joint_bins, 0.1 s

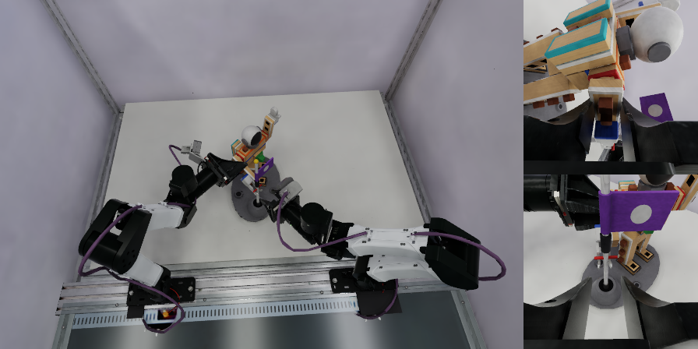R joints 63 63 20 36 25 0, 218 -31 166, 78 62 -11, 62 -78 3, 40. L joints -26 89 28 60 22 -67, 326 49 172, 68 -73 -2, -25 -27 93, 31. Camera -179 4 974, 50 -2 -86, -6 -100 -1

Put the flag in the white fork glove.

128 128 128 128 128 128 109 128 127 129 126 128 140 73
